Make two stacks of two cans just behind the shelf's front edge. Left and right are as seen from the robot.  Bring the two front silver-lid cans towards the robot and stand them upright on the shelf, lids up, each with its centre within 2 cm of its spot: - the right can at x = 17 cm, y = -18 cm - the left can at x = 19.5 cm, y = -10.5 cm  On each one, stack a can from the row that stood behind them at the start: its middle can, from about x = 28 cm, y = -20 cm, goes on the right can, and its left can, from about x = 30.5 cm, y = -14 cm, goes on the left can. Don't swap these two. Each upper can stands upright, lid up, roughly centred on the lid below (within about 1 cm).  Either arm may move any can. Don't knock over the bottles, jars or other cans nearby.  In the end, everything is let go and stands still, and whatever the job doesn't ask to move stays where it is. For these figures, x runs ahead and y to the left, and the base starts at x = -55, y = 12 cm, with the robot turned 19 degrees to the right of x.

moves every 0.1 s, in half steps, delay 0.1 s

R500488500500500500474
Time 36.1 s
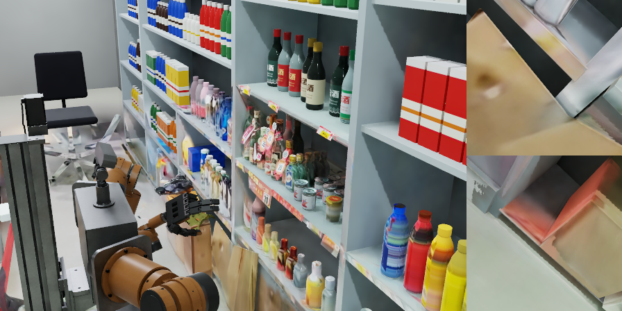C520 R540799565573562530462500593150e456792527 L463798822574560531556420521151e375800776 E500519

R500476500500500500474
R500474500500500500474
R499474502500500500474e483498500
R499474502500500500474e478498500
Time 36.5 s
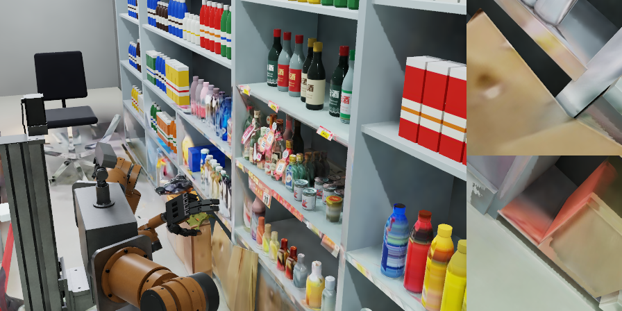C520 R540792565573562529462500593086e456792526 L463798822574560531556420521151e375800776 E500519

R499476497500500500474
R500486500
hold
hold
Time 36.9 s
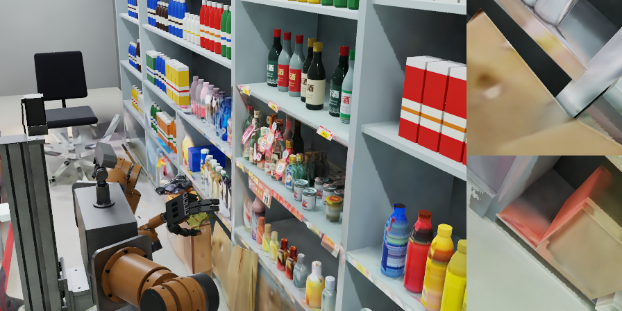C520 R540790565573562530462500593072e454791526 L463798822574560531556420521151e375800776 E500519

hold
R504496500e503500497
R517486496499496493500e511498489
R533472494497492486500e520496476
R548458489494490483500e533492466
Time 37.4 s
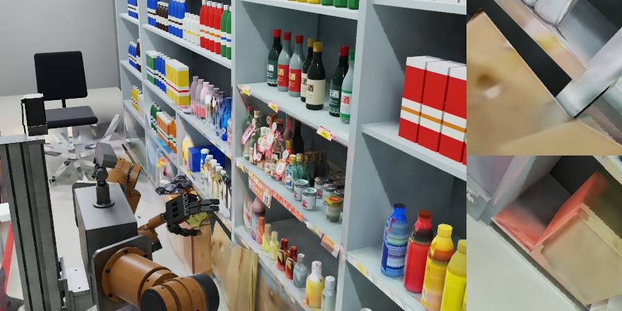C520 R544787565575558531459503591073e457790523 L463798822574560531556420521151e375800776 E500519

R560440490493486475500e541488456
R568426491489480470500e549482447
R572410492485478468500e557472439
R573396495483476467500e565464435
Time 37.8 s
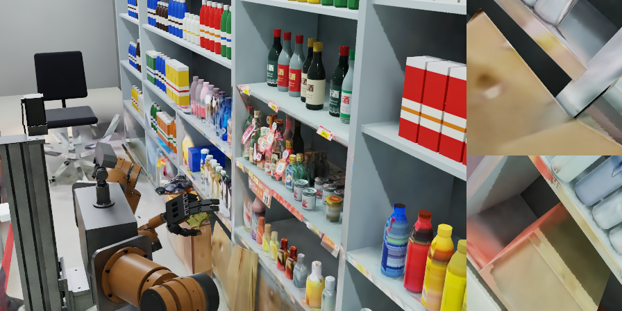C520 R559770563581544539449521583073e468786512 L463798822574560531556420521151e375800776 E500519

R568382503482472465500e570454433
R560370511478468463500e572442432
R552360521476466462500e572430432
R540356529471466465500e573418437
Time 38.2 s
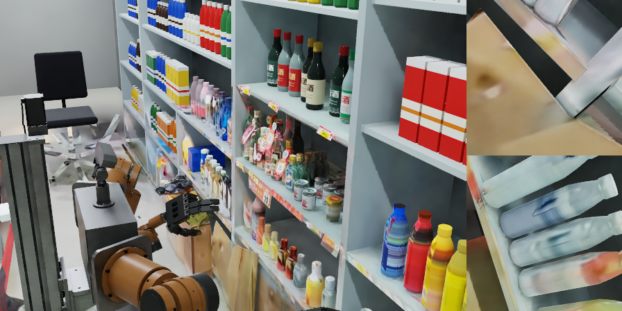C520 R572742566579529554439548563073e483773498 L463798822574560531556420521151e375800776 E500519

R525354540468466468500e570406440
R510354549465466469500e565396446
R496358559463466470500e559388455
R483366564462468472500e552380463
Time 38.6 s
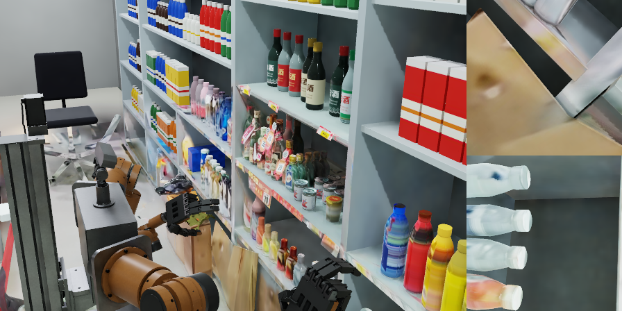C520 R575711578568528568440575529073e496751486 L463798822574560531556420521151e375800776 E500519

R471374568458470475500e543376472
R460384572457474478500e532374480
R451396573461480480500e525374491
R445408573462482483500e518376499
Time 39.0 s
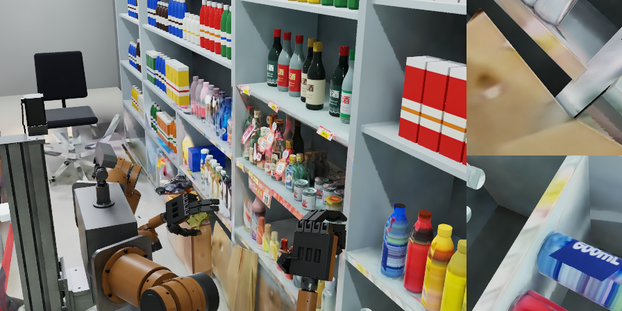C520 R566685594558540571451587491073e504724481 L463798822574560531556420521151e375800776 E500519

R439420572461484484500e509380506
R436432569464488483500e500388511
R436442567467492487500e495396517
R437450561470494488500e490408520
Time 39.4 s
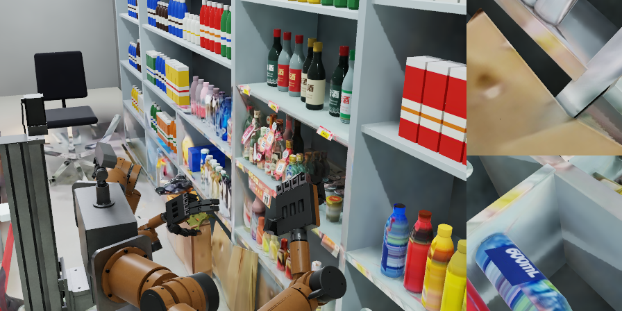C520 R553670610556554563462584462073e505700483 L463798822574560531556420521151e375800776 E500519

R439460555475494488500e487420523
R446470547480496492500e484428524
R454476540483498493500e484442519
R461482532486500492500e487456516
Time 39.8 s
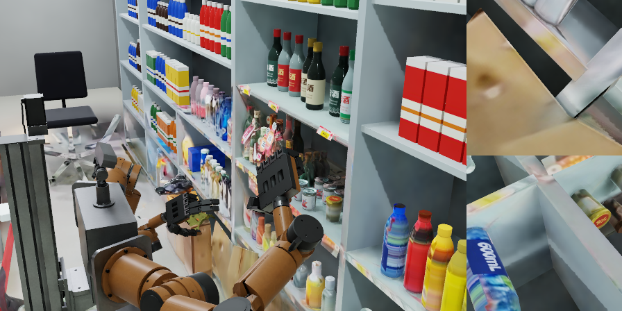C520 R541663621557560556469579447072e503685487 L463798822574560531556420521151e375800776 E500519

R471488523490500494500e491470512
R484492513e495484507
R494498504e499494504
hold
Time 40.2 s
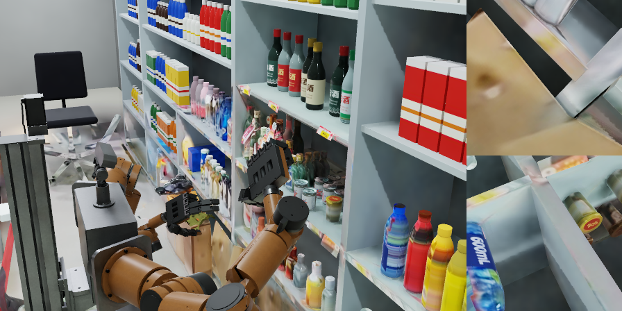C520 R537662624559561553471577443072e501679489 L463798822574560531556420521151e375800776 E500519

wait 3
B501505506
B502509512
B502514517
B503518520
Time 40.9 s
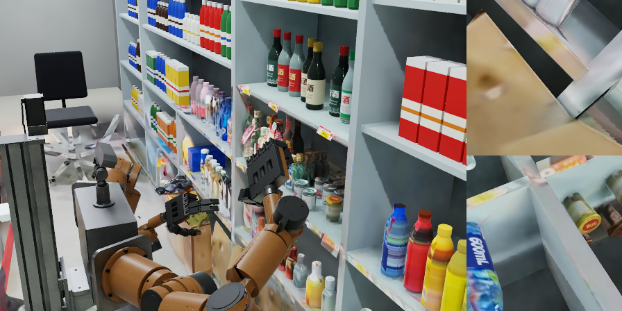C520 R537662627559561553472577443072e503679493 L461798824573560532556420522151e373800777 E500519

B504519523
B504520524
B504520525
B504520525
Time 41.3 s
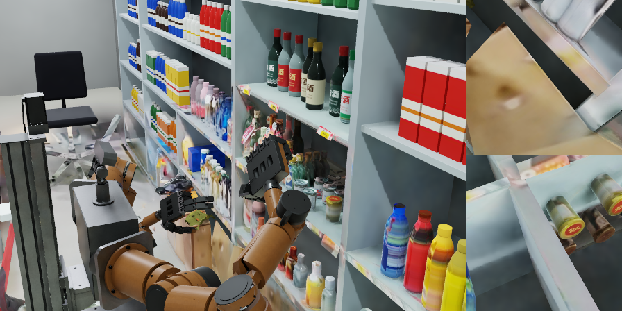C520 R536662636557561555474577442072e507679500 L454798831572560534555420524151e368800781 E500519

B504520525
B505520525
B505520525
B505520525
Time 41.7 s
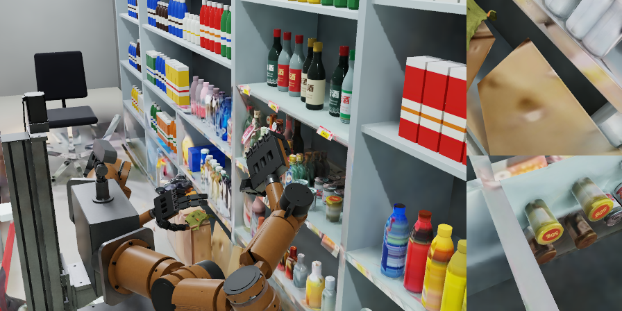C520 R536662646555561557476577441072e511679509 L446798838571560537554420526151e362800784 E500519

B504520525
B504520525
B504520526
B505520526
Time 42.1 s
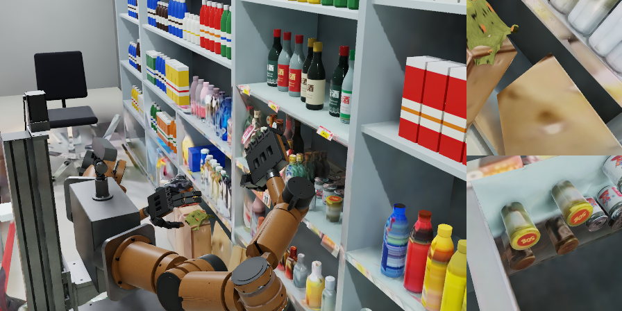C520 R534662658552561560478577440072e516679520 L437798846569560540553420528151e355800789 E500519

B505520525
B505520525
B505520525
B504520525
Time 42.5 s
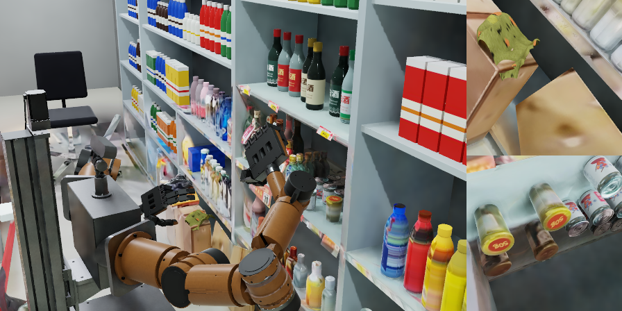C520 R533662669550561562481577439072e520679530 L428798852568560542552420530151e349800792 E500519

B504520525
B504520526
B504520526
B504520526
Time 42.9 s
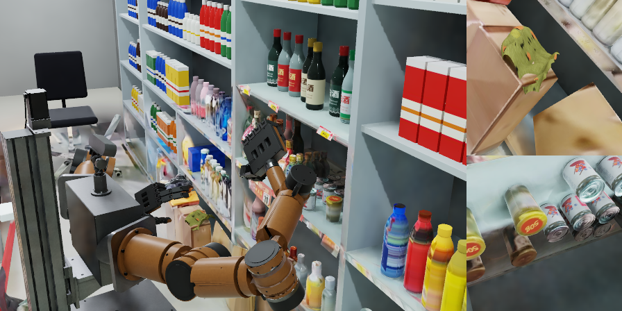C520 R532662678548561563483577439072e523679539 L420798858566560545551420532151e343800795 E500519

B504520525
B504520525
B504520525
B504521525
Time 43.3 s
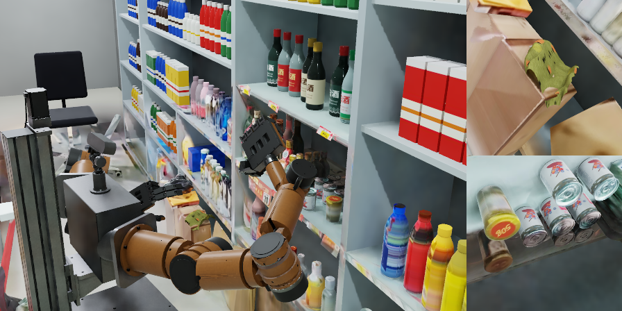C520 R530662688545561565485577438072e526679548 L411798863564560547550420534151e337800798 E500519

B503521526
B503517523
B503519526
B504520527
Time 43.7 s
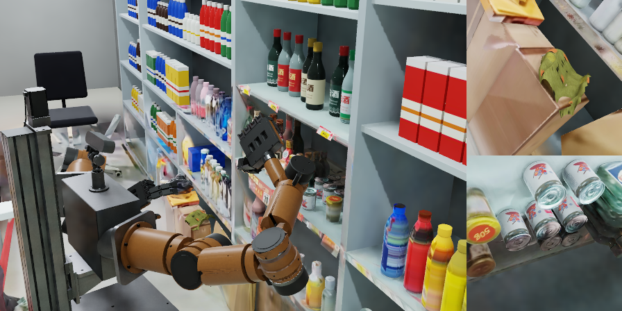C520 R528662695544561566487577438072e528679555 L405798867563560549549420535151e333800800 E500519

B503516524
B502519525
B500519524
B498519521
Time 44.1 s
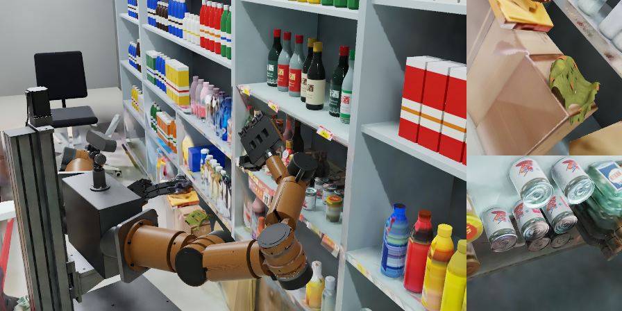C520 R528662699542561567488577438072e531679561 L402798869562560550548420536151e330800801 E500519

B498519516
B499520518
B500519520
B501520521
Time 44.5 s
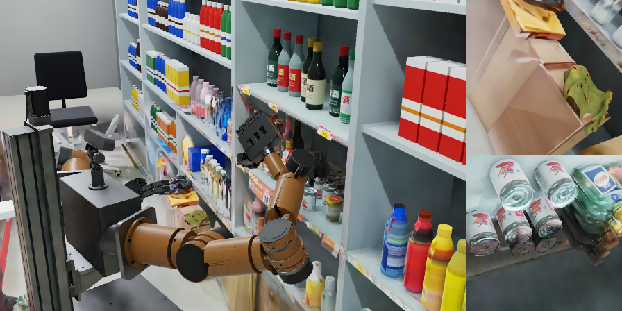C520 R525662707540561568490577437072e532679568 L395798873561560552547420537151e325800802 E500519

B501521524
B501518520
B501519521
B502519522
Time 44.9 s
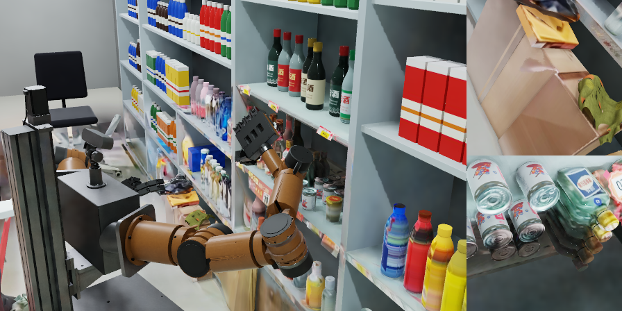C520 R522662715538561570492577437072e533679575 L386798877559560554546420539151e320800804 E500519

B501515519
B500514518
B500513518
B499514519
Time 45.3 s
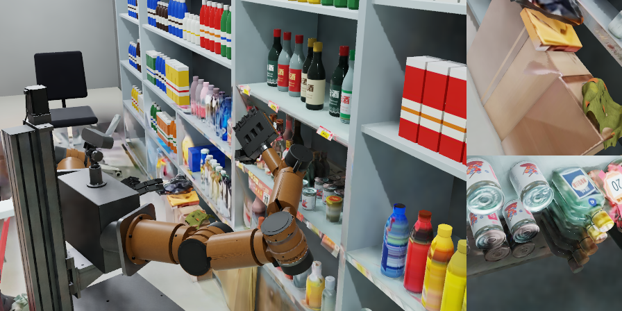C520 R522662715538561570492577437072e534679578 L387798878559560554546420539151e318800805 E500519

B499514515
B499513513
B499510509
B499506506
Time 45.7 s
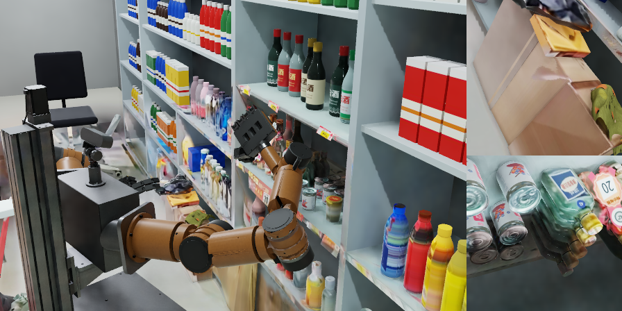C520 R520662721536561570493577437072e535679582 L381798880558560555545420540151e315800805 E500519

B499505504
B499505502
hold
hold
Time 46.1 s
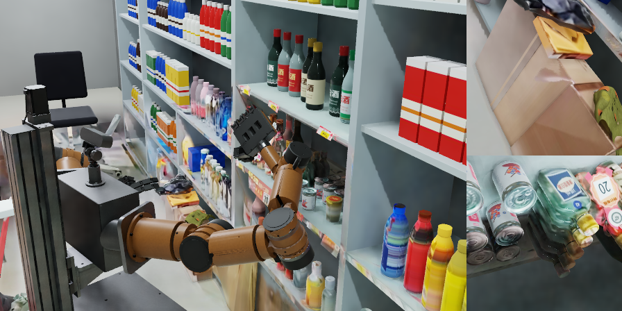C520 R520662722536561571493577437072e535679583 L380798880558560555545420540151e315800805 E498519

hold
hold
E351500
E351500
E397500
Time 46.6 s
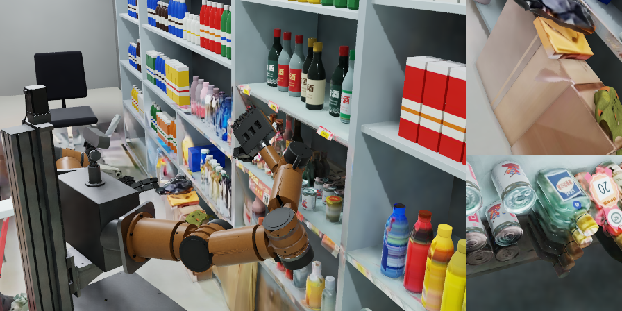C520 R520662722536561571493577437072e535679583 L380798880558560555545420540151e315800805 E486519

E468500
hold
hold
hold
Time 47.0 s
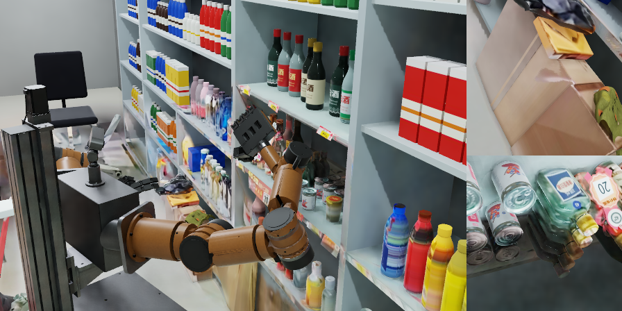C520 R520662722536561571493577437072e534678584 L380798880558560555545420540151e315800805 E470519

R497506505496500499500e495488505
R490524518484502498500e481464512
R488544526472506495500e460438519
R494554527467510490500e439424523
R509552521465516490500e422420525
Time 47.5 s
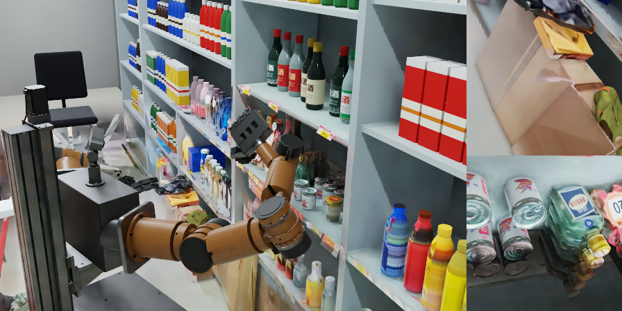C520 R518671727541572556492564423072e526668587 L380798880558560555545420540151e315800805 E470519

R526542510469524491500e411426522
R537524501476526490500e410440516
R536510494483522492500e425458513
R524502493491516494500e453478507
